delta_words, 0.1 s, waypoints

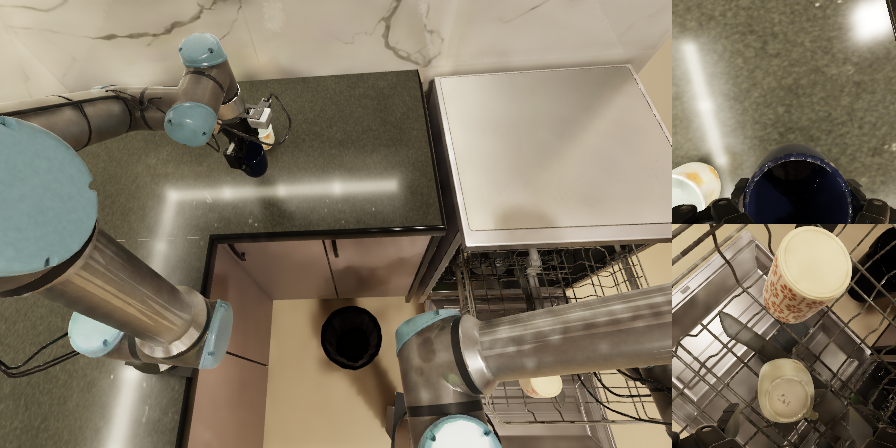R 595 1031 116, -22 97 6, -67 -19 72, 88. L -267 711 551, 0 100 0, -25 0 -97, 76. Camera 1662, -6 89 44, 100 7 0

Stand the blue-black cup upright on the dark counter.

R left 2 down 21 away 1 tipnear 3 ccw 2 tipright 2 L down 28 tipaway 0 close 40
